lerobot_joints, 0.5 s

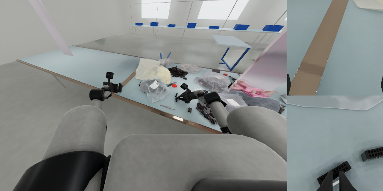R joints 11 38 12 -127 -3 45 -65, 521 -235 40, 45 54 -71, 76 -65 -1, 6. L joints 11 23 17 -133 19 55 -15, 580 281 126, 88 -15 -44, -17 -99 0, 89. Torso joints 560. Base. Camera 62 58 534, 70 0 -71, 0 -100 0
{"right_j1.pos": 11.0, "right_j2.pos": 38.5, "right_j3.pos": 12.5, "right_j4.pos": -127.2, "right_j5.pos": -3.3, "right_j6.pos": 44.9, "right_j7.pos": -64.6, "right_grip.pos": 7, "left_j1.pos": 10.5, "left_j2.pos": 23.5, "left_j3.pos": 17.4, "left_j4.pos": -133.4, "left_j5.pos": 19.2, "left_j6.pos": 55.1, "left_j7.pos": -15.5, "left_grip.pos": 99, "t1.pos": 560.0, "forward.pos": 0.0, "left.pos": 0.0, "turn_left.pos": 0.0}

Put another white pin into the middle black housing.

{"right_j1.pos": 11.0, "right_j2.pos": 38.4, "right_j3.pos": 12.4, "right_j4.pos": -127.6, "right_j5.pos": -3.3, "right_j6.pos": 44.8, "right_j7.pos": -64.5, "right_grip.pos": 0, "left_j1.pos": 10.5, "left_j2.pos": 23.5, "left_j3.pos": 17.4, "left_j4.pos": -133.4, "left_j5.pos": 19.2, "left_j6.pos": 55.1, "left_j7.pos": -15.5, "left_grip.pos": 99, "t1.pos": 560.0, "forward.pos": 0.0, "left.pos": 0.0, "turn_left.pos": 0.0}
